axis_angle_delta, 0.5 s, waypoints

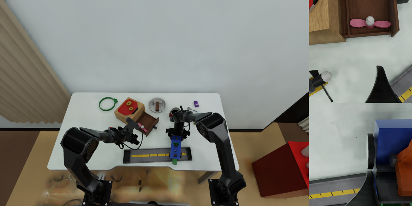R 303 -111 67, -16 3 -99, -14 -99 -1, 60. L 293 153 147, 43 -25 -87, -61 -79 -8, 37. Camera -110 18 1065, 57 1 -82, 0 -100 -1

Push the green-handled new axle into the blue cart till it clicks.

right position: -4.0 5.0 0.0; rotation: -0.03 0.02 1.00 43.8; gripper: 1.9
left position: 0.4 12.8 2.6; rotation: 0.22 0.40 0.89 25.0; gripper: 3.8
